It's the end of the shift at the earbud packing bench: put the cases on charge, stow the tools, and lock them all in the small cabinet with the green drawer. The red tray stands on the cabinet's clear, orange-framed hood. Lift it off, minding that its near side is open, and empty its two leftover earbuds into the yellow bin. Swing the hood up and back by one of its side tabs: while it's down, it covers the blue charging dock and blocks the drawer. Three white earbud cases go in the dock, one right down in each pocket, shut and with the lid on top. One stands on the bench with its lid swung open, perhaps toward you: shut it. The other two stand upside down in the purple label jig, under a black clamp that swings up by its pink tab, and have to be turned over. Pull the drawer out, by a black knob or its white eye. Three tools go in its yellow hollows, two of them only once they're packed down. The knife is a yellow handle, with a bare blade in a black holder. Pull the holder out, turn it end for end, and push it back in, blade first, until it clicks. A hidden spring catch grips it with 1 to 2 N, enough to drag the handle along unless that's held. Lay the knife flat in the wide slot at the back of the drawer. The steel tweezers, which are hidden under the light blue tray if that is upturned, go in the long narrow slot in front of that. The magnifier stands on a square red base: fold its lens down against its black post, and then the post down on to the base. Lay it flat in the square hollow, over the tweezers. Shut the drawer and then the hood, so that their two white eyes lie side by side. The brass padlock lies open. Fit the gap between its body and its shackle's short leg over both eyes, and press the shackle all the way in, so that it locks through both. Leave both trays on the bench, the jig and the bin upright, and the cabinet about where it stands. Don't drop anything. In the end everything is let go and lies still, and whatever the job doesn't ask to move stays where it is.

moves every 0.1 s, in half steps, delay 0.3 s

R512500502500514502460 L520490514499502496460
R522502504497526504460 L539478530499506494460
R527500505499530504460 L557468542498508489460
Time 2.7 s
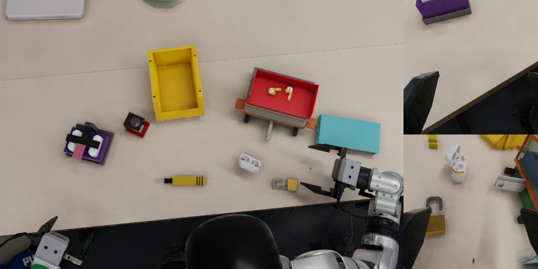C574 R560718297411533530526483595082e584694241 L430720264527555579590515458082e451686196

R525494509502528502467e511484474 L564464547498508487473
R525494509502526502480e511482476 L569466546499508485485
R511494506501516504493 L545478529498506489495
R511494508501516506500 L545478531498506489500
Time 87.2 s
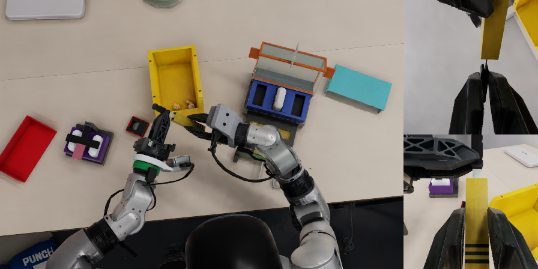C574 R492697317407523529530500595020e558700269 L483690320529501596447583516007e440685243

L507510497
L505508497
L505506497
L502504498
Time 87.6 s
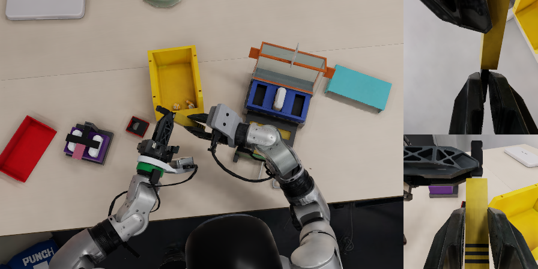C574 R492697317407523529530500595020e558700269 L484691320529501596447583516007e440686244

L502506498
L502504498
hold
hold
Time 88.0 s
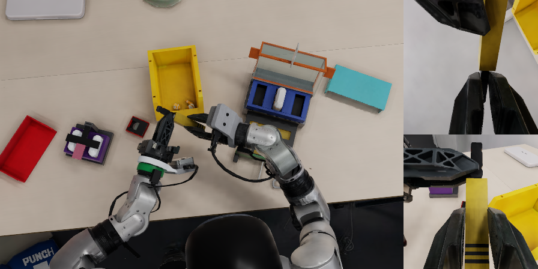C574 R492697317407523529530500595020e558700269 L484691320529501596447583515007e440687244

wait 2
L504502499
L507504497
L507504497
L504502499
L504502499
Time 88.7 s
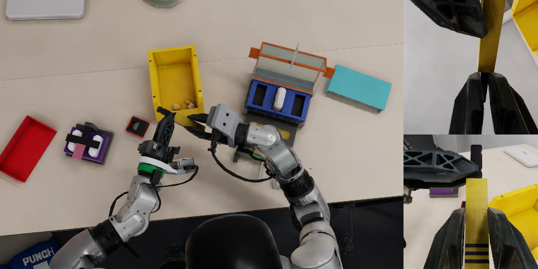C574 R492697317407523529530500595020e558700269 L484692320529502596447583514007e440687244

L504502499
L504502499
L504502499
L504500499
L504500499
L504500499
hold
L502500498500500500514
L502500498500500500510
L500502500500500500506
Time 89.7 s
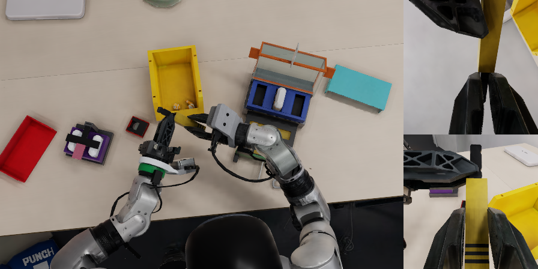C574 R492697317407523529530500595020e558700269 L485692320528501596447583515007e441687244

hold
L498504500
hold
L491498502
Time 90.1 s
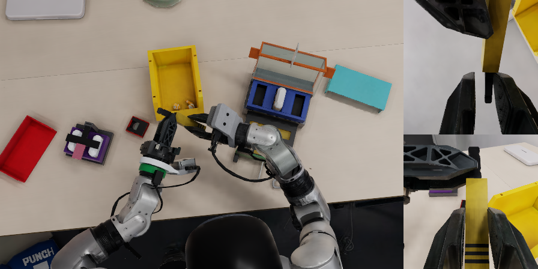C574 R492697317407524529530500595020e558700269 L485691320529501596447583516015e441687244

L485492505
L485492505
L487484506
L489486506
L489488504
L489488504
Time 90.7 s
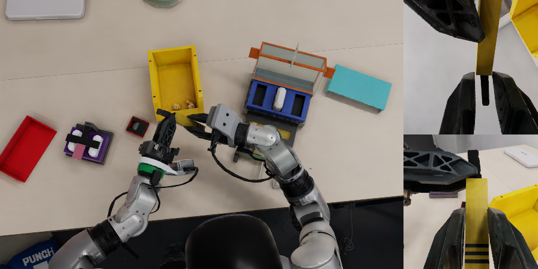C574 R492697317407522529530499595020e558700269 L485692319531503595446583515015e440686243

L489488504
L493490505
L495492503
L498496502
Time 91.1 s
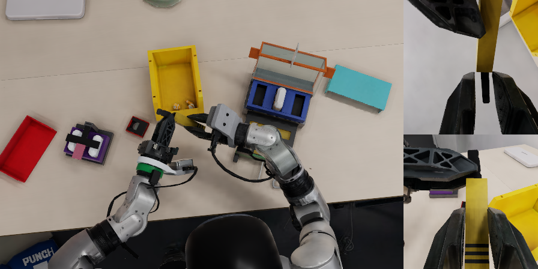C574 R492697317407523529530500595020e558700269 L484691320530502595446583515015e440686243

hold
hold
hold
hold
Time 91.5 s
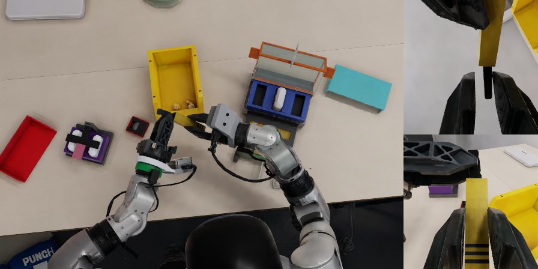C574 R492697317407523529530500595020e558700269 L483691320529501596446583515015e439685243

hold
L491492502
L483486505
L487488504
L496496501
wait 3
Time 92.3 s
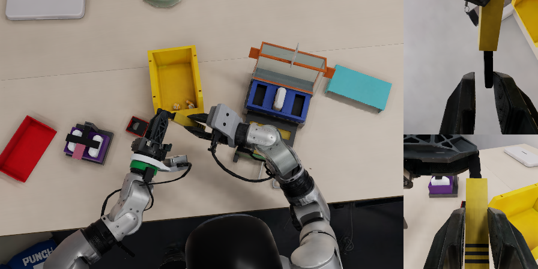C574 R492697317407523529530500595020e558700269 L481689321529501596446583515015e439684243

hold
L500500500500500500485
L502500500500500500485
L500500500500500500495
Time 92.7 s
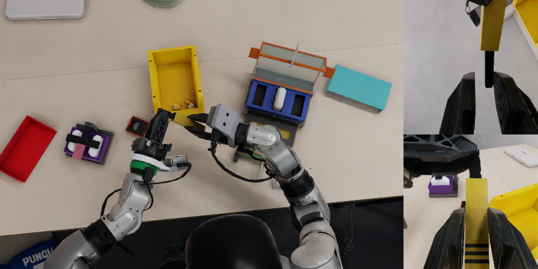C574 R492697317407523529530500595020e558700269 L481689321529501596446583515015e439684243

L500500500500500500495
L500500500500500500495
L506504499
L511508498
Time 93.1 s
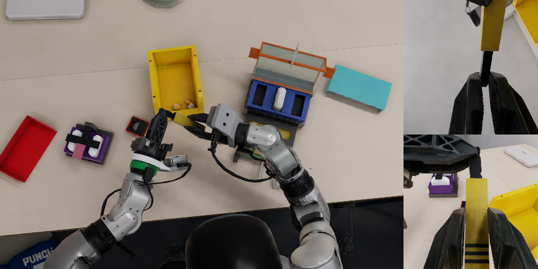C574 R492697317407523529530500595020e558700269 L481689321529501596446583515007e439684243

L509508498
L509508496
L511510494
L511510494
L513510494
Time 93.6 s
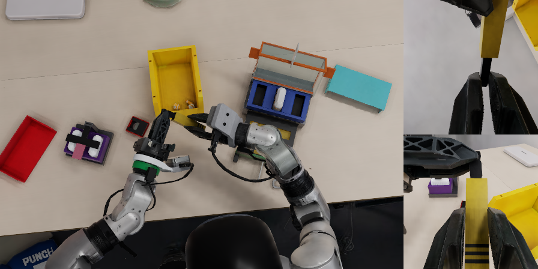C574 R492697317407523529530499595020e558700269 L482690321529501596447584515007e439685243

L515512495
L515512495
L513510494
L513510494
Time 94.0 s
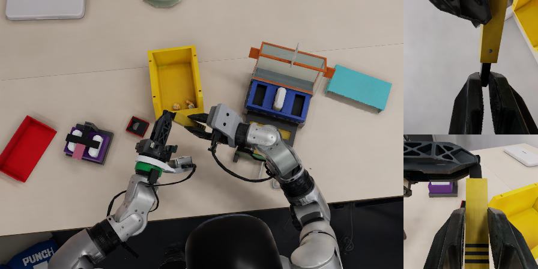C574 R492697317407524529530500595020e558700269 L483690320527501596447583515007e440686243

L513510494
L513510494
L513510494
L511508496
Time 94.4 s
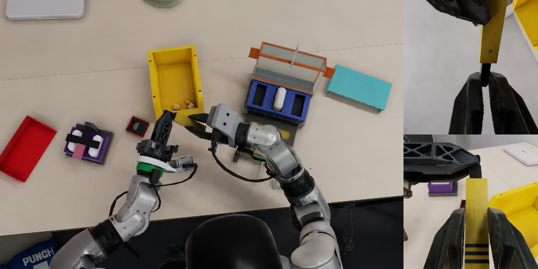C574 R492697317407524529530500595020e558700269 L483691320527500596447583515007e441687244

L509506496
L509504496
L509504496
L507504497
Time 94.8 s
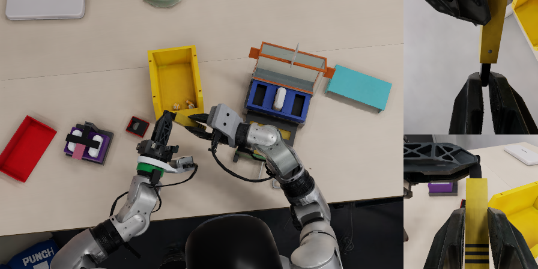C574 R492697317407524529530500595020e558700269 L483691320526500596447583515007e441687244

L507504497
hold
hold
hold
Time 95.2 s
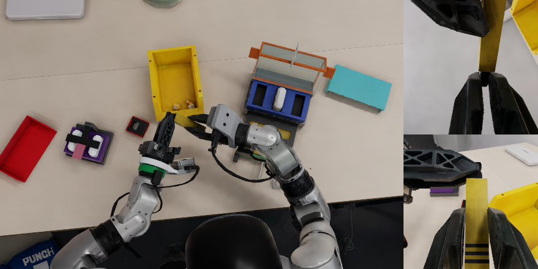C574 R492697317407523529530500596020e558700269 L484692320528501596446583515007e441687244

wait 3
L500498500500500500519
L500498500500500500519
L498500502500498500513
R502504498 L489498504
R504508499 L484494507502494500500
R504508499 L489496504
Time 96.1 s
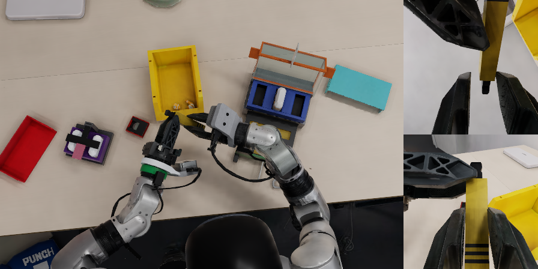C574 R491696317407522530530499595020e558700269 L487692319532502595447583516023e441687244

R504506499 L491498502
R518512501499500494490 L489496482
R532520502500502488490 L485498462
R554528506502502480490 L487496449
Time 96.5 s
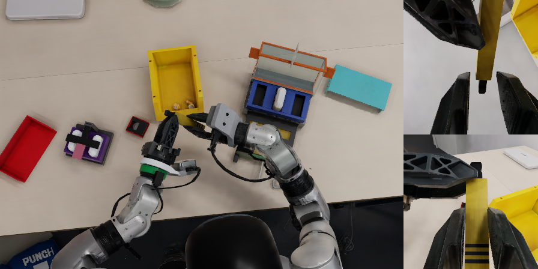C574 R492696317407522529530499595020e559700269 L486692319530501596447583515023e440687242

R566532507503504476490 L492490448
R549522507501502484490 L497488465
R548522505501502484490 L501490484491502460500
R561528510504504478490 L505492495479502421500
